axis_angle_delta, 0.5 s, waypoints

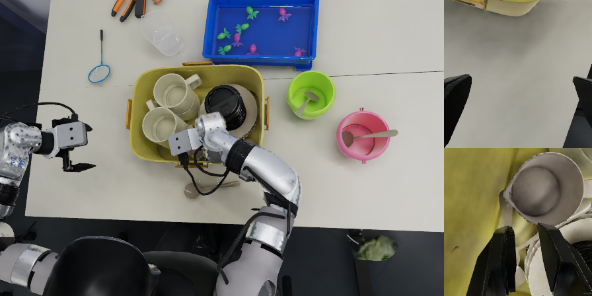R 282 -15 92, -10 27 -96, 96 30 -1, 25. L 267 246 194, 5 -34 -94, -98 -20 2, 83. Camera 149 -200 874, 16 18 -97, 1 -98 -18

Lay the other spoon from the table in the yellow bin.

right position: 0.2 -0.3 4.2; rotation: 0.68 -0.64 -0.36 0.2; gripper: 2.6
left position: 0.0 0.0 0.0; rotation: 0.24 0.78 0.58 0.2; gripper: 8.3
